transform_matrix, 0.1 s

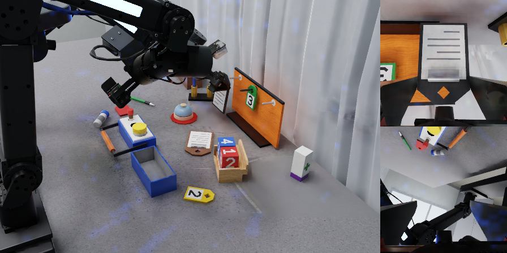R 271 -106 261, -14 84 -53, -88 -35 -32, 83. L 615 37 118, 81 -2 -59, 5 100 3, 71. Camera 23 -833 611, 41 74 -53, 87 -49 0
right matrix: 0.454 -0.880 -0.142 0.271 -0.422 -0.352 0.835 -0.106 -0.785 -0.319 -0.531 0.261; gripper: 0.083
left matrix: -0.590 0.046 0.806 0.615 0.049 0.999 -0.021 0.037 -0.806 0.027 -0.591 0.118; gripper: 0.071

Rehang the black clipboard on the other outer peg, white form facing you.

right matrix: 0.453 -0.880 -0.143 0.270 -0.422 -0.353 0.835 -0.106 -0.785 -0.318 -0.531 0.260
left matrix: -0.585 0.071 0.808 0.615 0.054 0.997 -0.048 0.029 -0.809 0.016 -0.588 0.119; gripper: 0.061
